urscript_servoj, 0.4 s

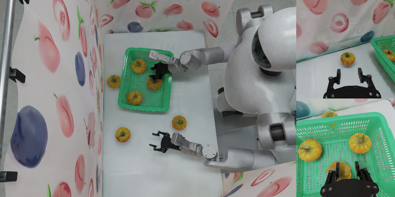R joints -13 4 -19 -127 48 56 -67, 389 -175 114, 65 -16 -74, -24 -97 0, 38. L joints 32 19 0 -126 -13 20 -9, 402 185 159, 90 -30 -32, -32 -95 -1, 45. Camera 438 336 1294, -1 -30 -95, -100 5 0
servoj([-0.2209, 0.0687, -0.3383, -2.2126, 0.8398, 0.9807, -1.1642]) # right
rq_move(117) # right
servoj([0.5604, 0.3359, 0.0003, -2.1958, -0.2257, 0.3510, -0.1521]) # left
rq_move(94) # left

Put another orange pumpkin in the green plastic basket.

servoj([-0.1735, 0.1609, -0.0500, -2.2992, 1.0957, 1.1722, -1.1632]) # right
rq_move(95) # right
servoj([0.7907, 0.5131, -0.0718, -2.2770, -0.2578, 0.2495, -0.3700]) # left
rq_move(98) # left
